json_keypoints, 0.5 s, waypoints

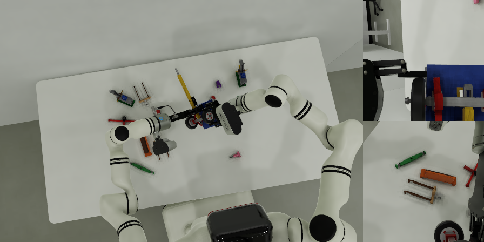R 402 -58 221, 7 52 -85, 95 22 22, 52. L 438 -14 179, 14 -84 -52, 7 53 -84, 22. Camera 222 81 1385, 16 -3 -99, -25 -97 -1
{"right": {"points": [392.7, -120.2, 322.6, 367.5, -65.5, 212.8, 435.8, -50.0, 228.3]}, "left": {"points": [420.6, 87.3, 241.6, 439.1, -2.7, 161.7, 436.0, -25.0, 197.0]}}

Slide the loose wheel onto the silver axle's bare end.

{"right": {"points": [391.5, -119.6, 322.5, 362.7, -65.8, 211.8, 438.4, -48.6, 229.0]}, "left": {"points": [420.6, 87.3, 241.7, 438.2, -8.6, 171.0, 436.7, -19.3, 187.9]}}
